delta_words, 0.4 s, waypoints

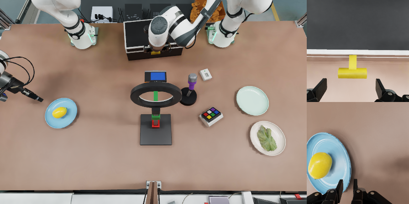R -714 861 320, 42 87 -24, -76 49 42, 23. L 5 797 616, -3 93 36, 99 -1 11, 88. Camera 943, -1 94 33, 100 1 0

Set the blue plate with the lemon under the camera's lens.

R left 4 down 10 near 8 tipright 1 open 1 L tipaway 0 open 1
